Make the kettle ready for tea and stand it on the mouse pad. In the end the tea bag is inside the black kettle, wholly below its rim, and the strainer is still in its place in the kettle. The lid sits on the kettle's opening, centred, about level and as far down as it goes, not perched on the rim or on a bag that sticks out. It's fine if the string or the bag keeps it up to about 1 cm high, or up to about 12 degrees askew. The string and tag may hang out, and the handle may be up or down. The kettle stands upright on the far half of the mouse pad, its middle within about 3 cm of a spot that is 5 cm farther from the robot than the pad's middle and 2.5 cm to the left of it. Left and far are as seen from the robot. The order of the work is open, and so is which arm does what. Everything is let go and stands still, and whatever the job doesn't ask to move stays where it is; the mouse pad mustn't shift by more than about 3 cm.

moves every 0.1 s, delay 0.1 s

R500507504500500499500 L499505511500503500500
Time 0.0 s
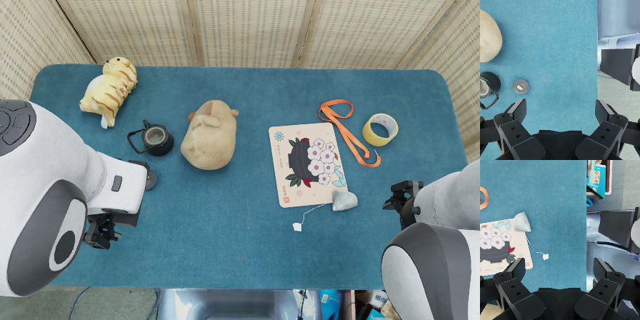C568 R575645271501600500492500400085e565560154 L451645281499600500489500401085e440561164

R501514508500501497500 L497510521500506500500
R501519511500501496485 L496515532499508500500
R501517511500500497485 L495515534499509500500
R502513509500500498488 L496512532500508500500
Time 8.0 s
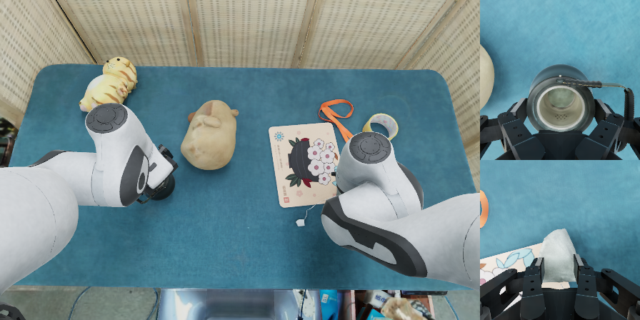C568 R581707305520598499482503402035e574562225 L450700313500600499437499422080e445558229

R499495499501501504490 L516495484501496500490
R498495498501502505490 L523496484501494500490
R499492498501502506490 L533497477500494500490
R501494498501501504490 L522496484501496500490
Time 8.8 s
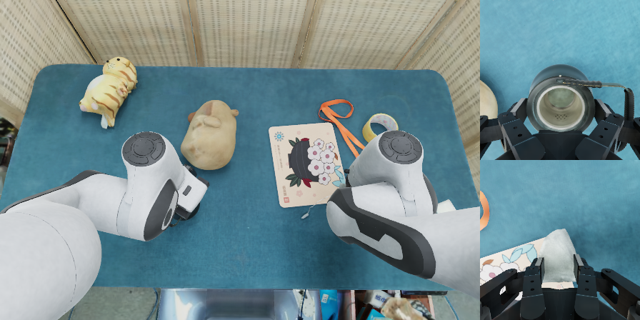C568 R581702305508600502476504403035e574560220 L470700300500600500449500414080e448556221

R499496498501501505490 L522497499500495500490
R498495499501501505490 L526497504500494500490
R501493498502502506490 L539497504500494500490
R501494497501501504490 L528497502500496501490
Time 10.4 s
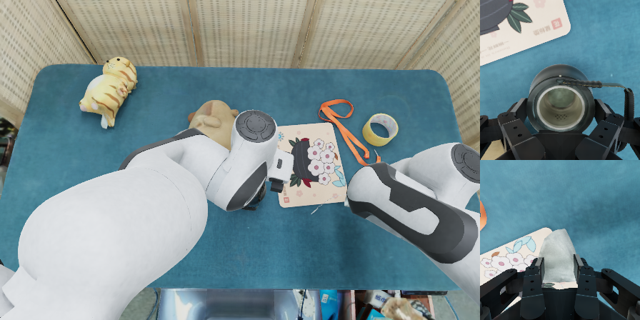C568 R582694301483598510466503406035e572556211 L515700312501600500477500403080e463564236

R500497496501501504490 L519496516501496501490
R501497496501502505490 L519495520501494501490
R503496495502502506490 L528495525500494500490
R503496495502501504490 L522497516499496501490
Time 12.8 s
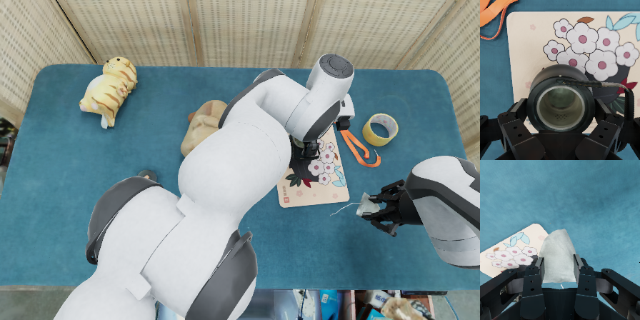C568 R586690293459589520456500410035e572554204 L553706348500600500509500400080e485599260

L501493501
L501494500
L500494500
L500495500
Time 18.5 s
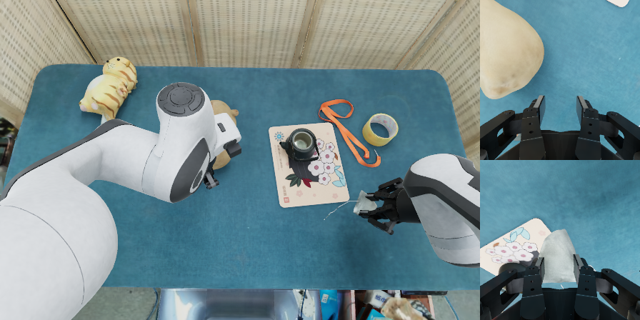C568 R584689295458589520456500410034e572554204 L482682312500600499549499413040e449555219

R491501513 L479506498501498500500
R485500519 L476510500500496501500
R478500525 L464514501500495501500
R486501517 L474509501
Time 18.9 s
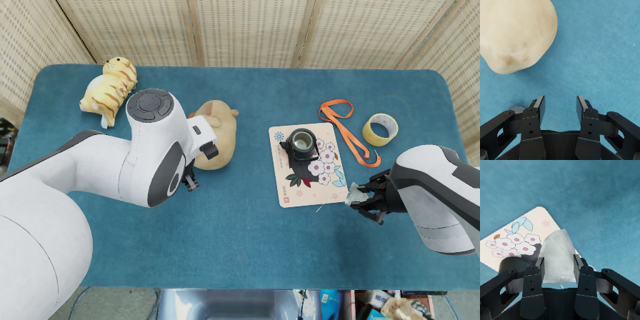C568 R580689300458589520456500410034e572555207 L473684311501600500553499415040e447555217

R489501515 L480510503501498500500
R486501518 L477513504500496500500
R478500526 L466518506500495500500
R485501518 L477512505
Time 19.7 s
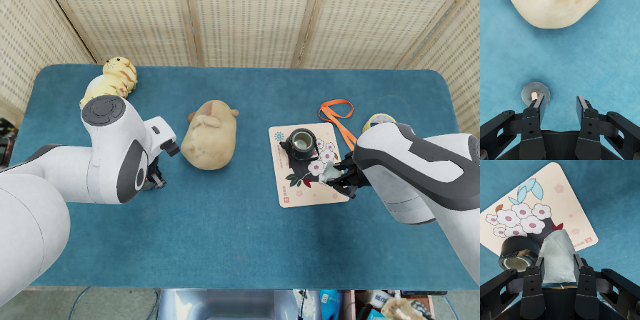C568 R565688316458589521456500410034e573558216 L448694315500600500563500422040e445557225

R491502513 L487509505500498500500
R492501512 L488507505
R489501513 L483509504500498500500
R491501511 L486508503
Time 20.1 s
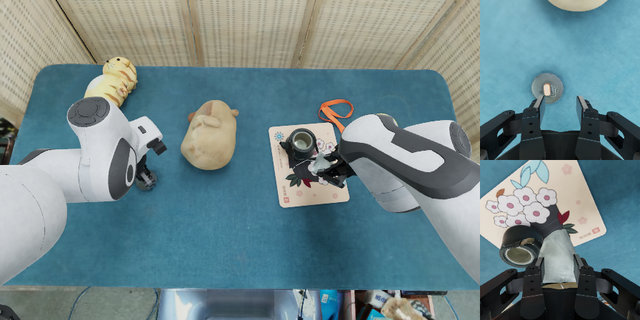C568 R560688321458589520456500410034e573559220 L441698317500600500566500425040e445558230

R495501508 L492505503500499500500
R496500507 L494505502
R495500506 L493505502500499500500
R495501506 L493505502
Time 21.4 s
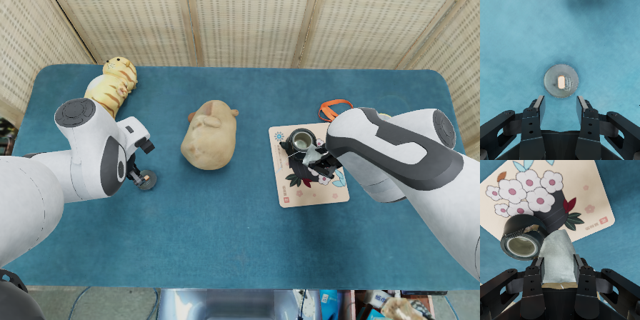C568 R556688326459589520456500410034e574561223 L434702319500600500568500427040e444560234

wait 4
R499501512
R497502523
R495504534
R495506535
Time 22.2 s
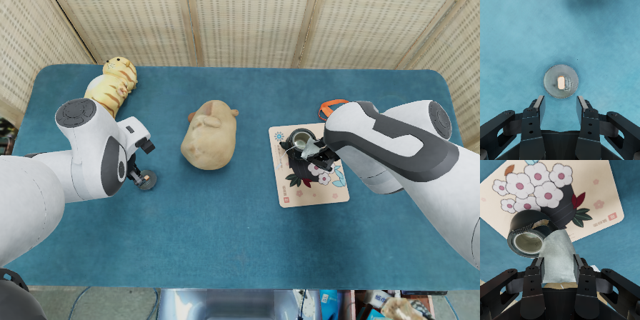C568 R555689333459589521456500410034e575563227 L435702319500600500568500427040e444560234

R496504533
R496512528
R497521525
R498520517
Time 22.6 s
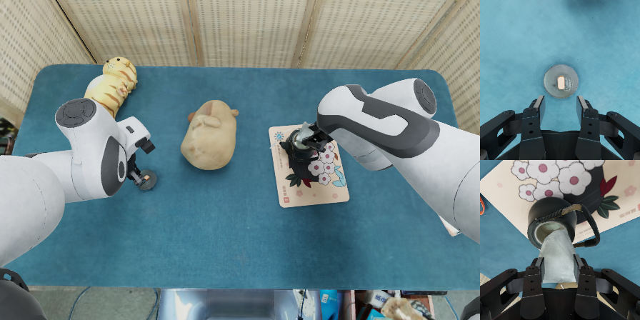C568 R553693345459589521456500410034e577570237 L435702319500600500568500427040e444560235

R500517509 L503508503
R500514500 L506515506500499500500
R500516498 L507523507
R500516499 L505523505
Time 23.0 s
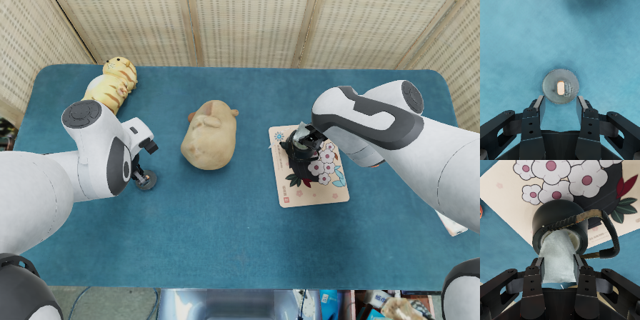C568 R553700349459589520456500410034e578575243 L436706320500600500568500427040e445562238

R499506501 L502517502
L500512501
R499498500500500501514 L500507501
R500499499500500501510 L500506501
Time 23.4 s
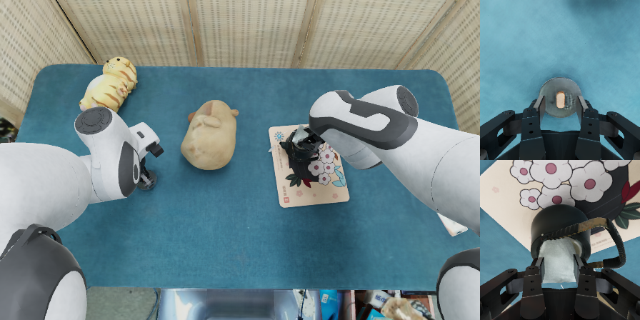C568 R553703349459589520455500410034e579577245 L437713321500600500568500427040e447566244

R500499499500499500510 L500504500
R500498499 L500503500
R499494499 L500501500500500500460
R501490499 L500500500500500500460
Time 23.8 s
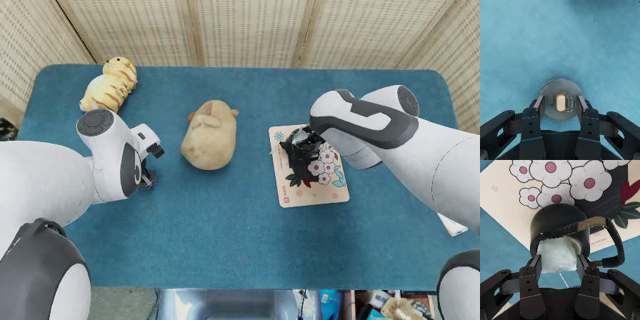C568 R553703349458589520456500410045e578577244 L437715321500600500568500427039e447567245

R499490500496500492500 L500499500500500500463
R497491501492500485500 L500499500500500500472
R495494502491500480463 L500499500500500500481
R499496501491500481463 L500500500500500500489
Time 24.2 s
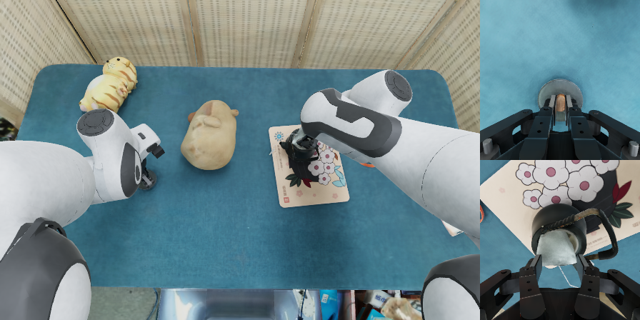C568 R552699349471595514456500410043e572575243 L437715321500600500568500427011e447567245

R508502499491501481467 L500500500500500500490
R506503501491501481476 L500500500500500500490
R500511503495500489486 L501486499
R500517502499500496500 L501473499
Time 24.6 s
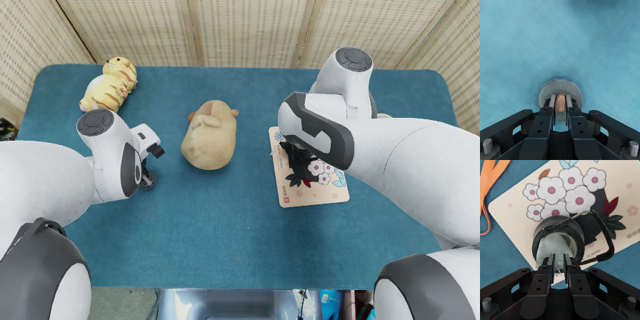C568 R552699348495600502456499410010e563576245 L437714321500600500568500427011e447566244

R505517501 L511466495
R504511501 L519471491
R497507501 L525477490
R498505501 L515485494
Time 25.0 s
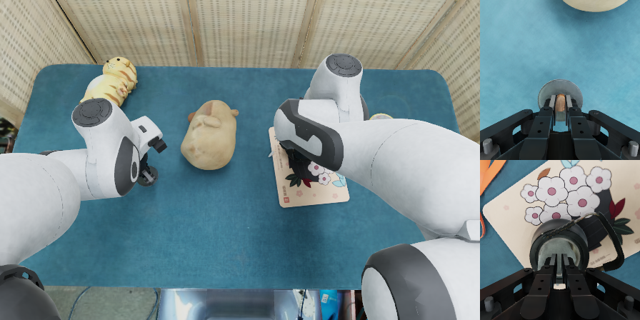C568 R553704348497600502455500410008e562579247 L441703320501600500568500427011e446561235

R500506501 L515486493
R500505501 L521488491
R500506501 L533485488
R500506501 L523488492
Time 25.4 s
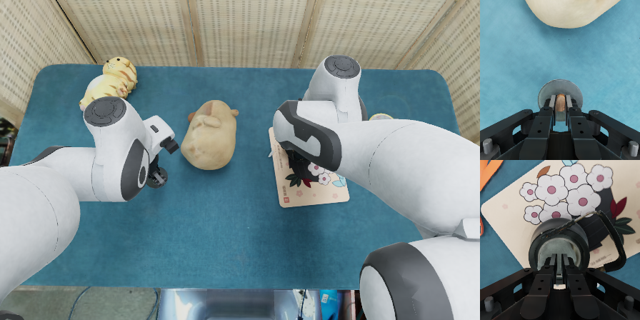C568 R553705349497600502456500410008e562579248 L452696316500600500568500427011e447558228

R500506501 L519491492
R500505500 L523491491
R500505500 L534487488
R500505500 L523490491
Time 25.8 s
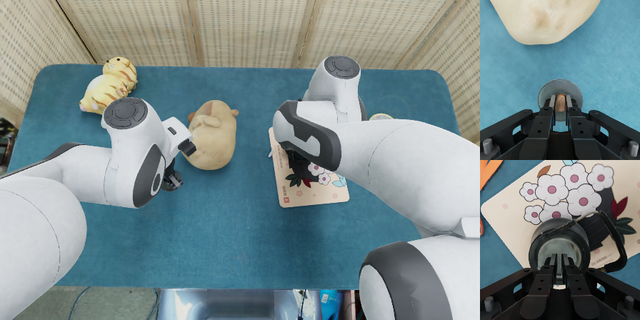C568 R553706349497600502456500410008e562580248 L463692312500600500568500427011e447556223

R500499500 L519493494
R500492500 L525493495
R500487500 L537489493
R500487500 L525491495
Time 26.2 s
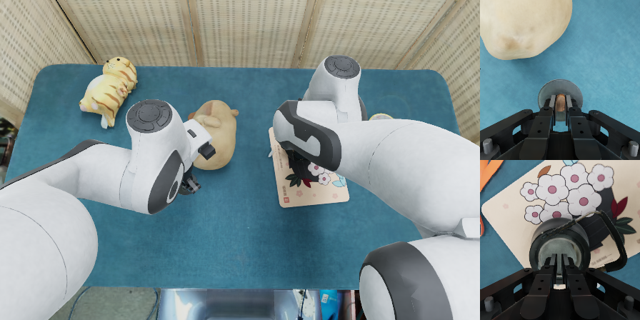C568 R553705349497600502456500410008e562579248 L474688309500600500568500427011e448555219

R501482499 L520494500
R502476498 L525496503
R503468498 L538495503
R502476497 L527497502
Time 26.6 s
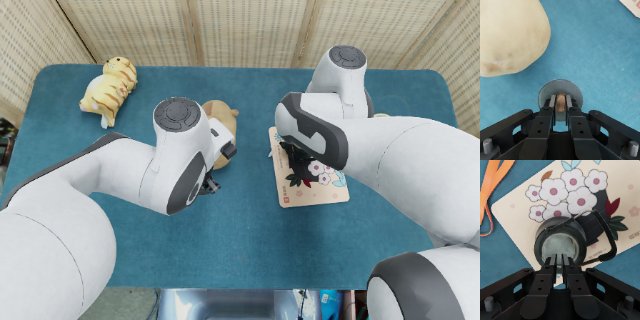C568 R553697349497600502456500410008e562576245 L485685309500600500568500427011e450555218

R509483494499500500540 L521499507
R517485490500500500540 L525500511
R523477488500499500540 L537500513
R514481490500499500540 L527501509
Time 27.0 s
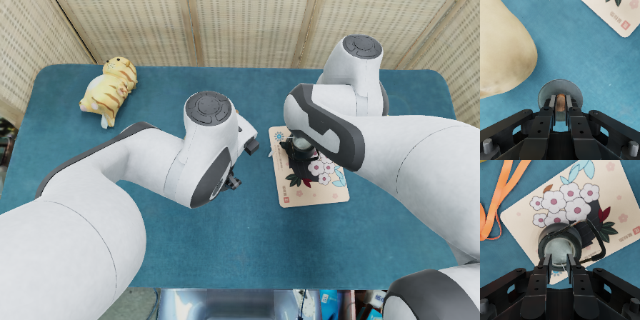C568 R558689346497600502455500411024e564572240 L497684311500600500568500427011e453556222

R514490489500500500540 L520501513
R520496487500500500540 L521503517
R530493483500500500538 L533505520
R520492488500500501529 L525505513
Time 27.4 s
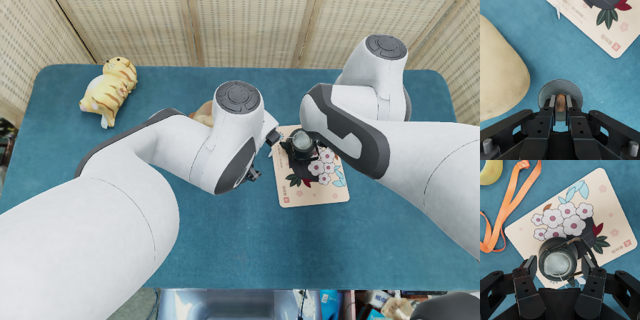C568 R566685341497600501455500411061e566568235 L507685317500600500568500427011e458559228

R515494489500499501519 L520502514
R519495487500499500510 L521502517
R529492483 L531505522
R521492488 L523506516
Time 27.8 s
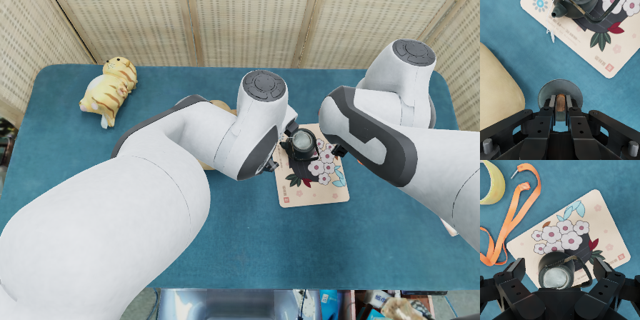C568 R575682336497600501456499410085e568565231 L518686323501600500568500427011e464564235

R516494489 L520503515
R519495488 L521501517
R528493484 L529504521
R521493487 L523506516
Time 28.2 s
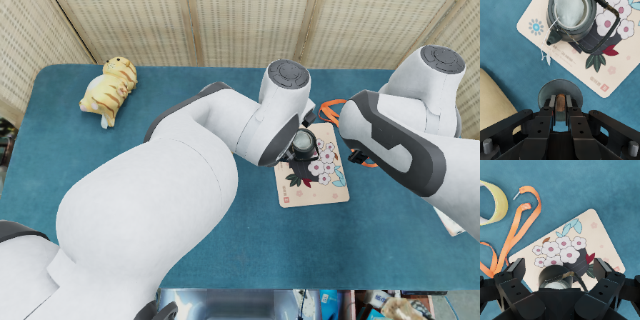C568 R584680331497600501456500410085e570562226 L528688329501600500568500427011e469569241

R512495491 L516504513
R510497492 L513500511
R514496492 L515502510
R512495493 L513504509
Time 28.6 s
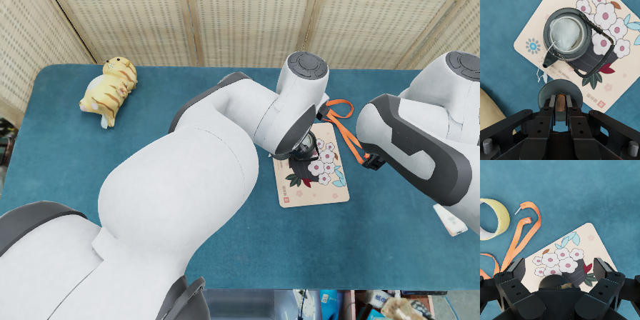C568 R591679327497600501456500410085e572561223 L535689334501600500568500427011e473574246

R507496495 L509503507
R505497495 L507500506
R506498495 L506500505
R505497496 L506501505
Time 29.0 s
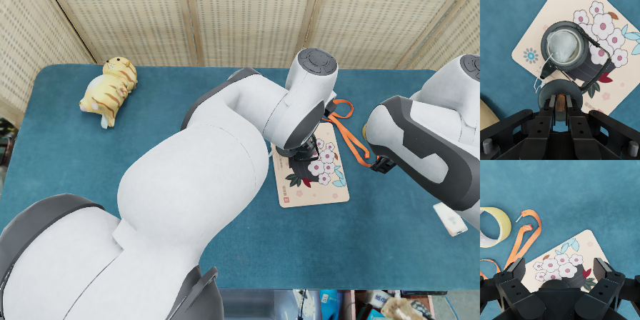C568 R594678325497600501456500410085e573560221 L539690337500600500568500427011e476578248

R504497496 L506502505
R505497496 L506502505
R504498497 L505501503
R502498498 L502501502
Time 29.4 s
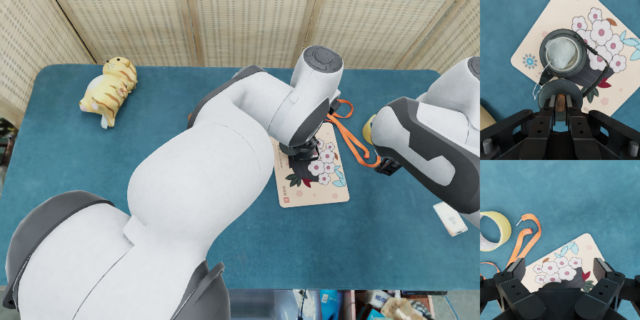C568 R596677323497600501456500410085e573559220 L541690338500600500568500427011e477580250

R499498499
R499498499
R499498499
hold
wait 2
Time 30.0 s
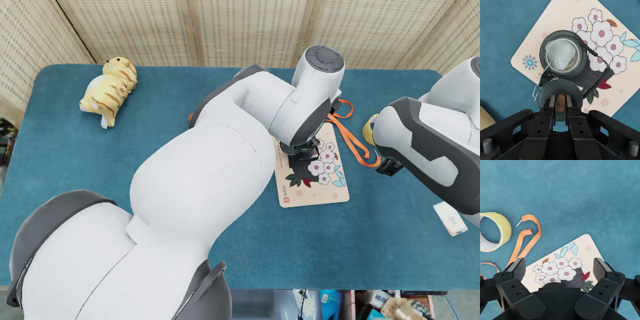C568 R596677323497600501456500410085e573559219 L542691339500600500568500427011e478581250

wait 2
L508501507501500503490
L516501514502500505490
L525505521502500508490
L525507521502500509490
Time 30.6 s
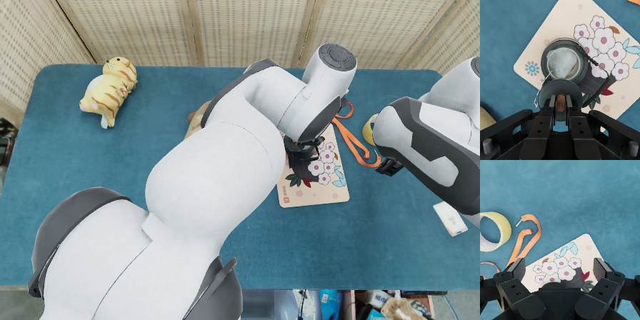C568 R596677323497600501456500410085e573559219 L546691342495600502568505427011e481585252

L517506517502499507490
L509510511502499504490
L502514506501500503490
L501513504
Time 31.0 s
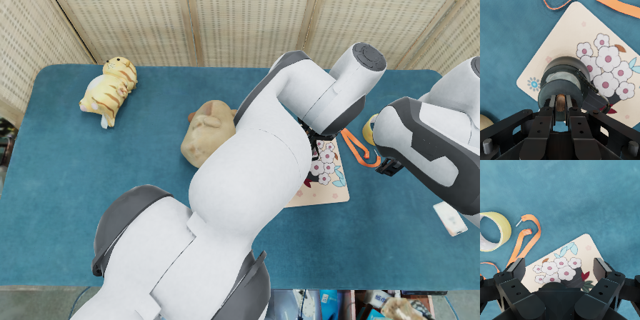C568 R596677323497600501456500410085e573559219 L552695348487599504568512428011e489597255

L503510501
L501507500
L499505500
L500506500
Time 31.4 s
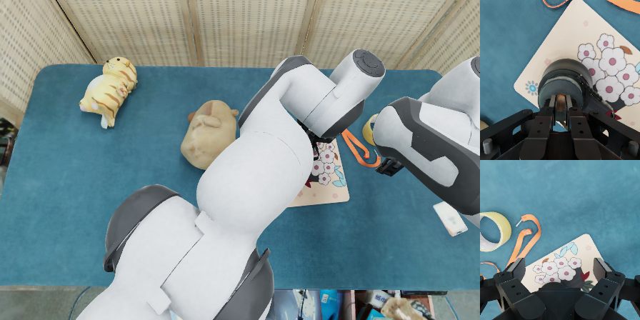C568 R596677323497600501456500410085e573559219 L553699348485599504568513428011e490600256

L500505500
L502503500
L503503500
L504503499
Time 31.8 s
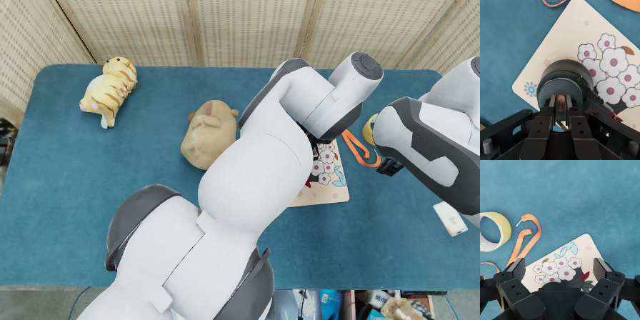C568 R596677323497600501456500410085e573559219 L553701348485599505568513428011e490601257

L503502499
L500502500498500495490
L498503501497500489490
L496504501496500485490
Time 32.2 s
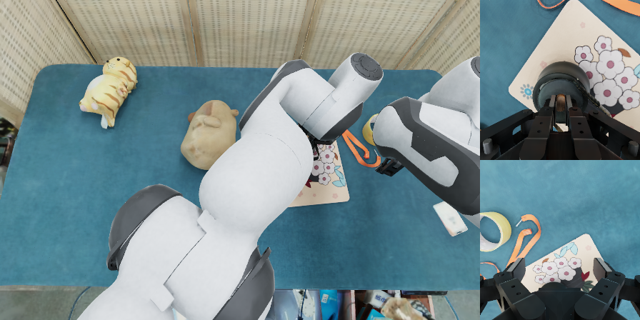C568 R596677323497600501456500410085e573559219 L554702348489599503568510428011e490601257

L496505500496501485490
L498507499497501491490
L499507499499500497490
L500507498
